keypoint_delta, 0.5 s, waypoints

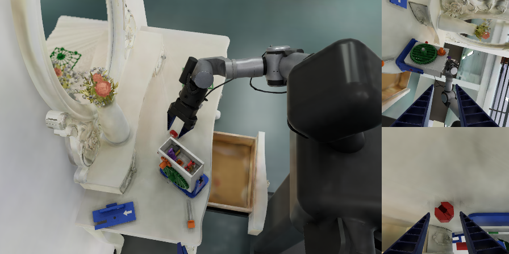R -66 1099 597, -36 86 -35, 75 4 -66, 54. L -26 898 130, -29 14 95, -25 -97 6, 40. Camera 1124, 0 87 49, 100 0 0

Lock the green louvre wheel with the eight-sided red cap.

R498506498 L500500500499496501502504500
